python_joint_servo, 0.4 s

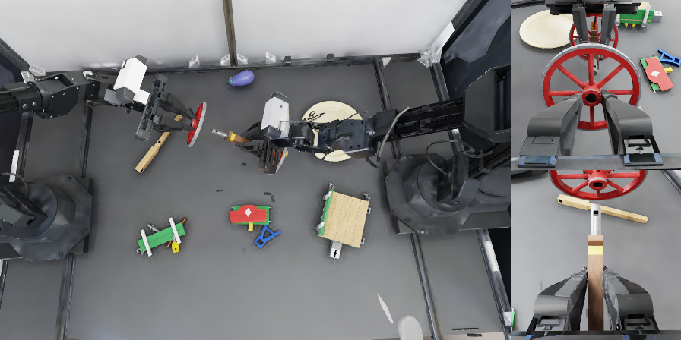R joints -16 6 42 -4 -20 3, 131 -11 126, 23 85 -47, 97 -26 0, 14. L joints 48 -1 42 -86 54 123, 163 98 173, -23 -87 -43, -97 25 0, 19. Camera -162 -30 810, 31 -1 -95, -6 -100 -1
right.servo_j([-0.288, 0.112, 0.739, -0.066, -0.352, 0.044])
right.gripper.move(0.014)
left.servo_j([0.830, -0.024, 0.732, -1.495, 0.936, 2.143])
left.gripper.move(0.019)

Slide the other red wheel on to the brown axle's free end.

right.servo_j([-0.288, 0.112, 0.739, -0.066, -0.351, 0.044])
right.gripper.move(0.000)
left.servo_j([0.788, 0.007, 0.712, -1.533, 0.918, 2.161])
left.gripper.move(0.000)
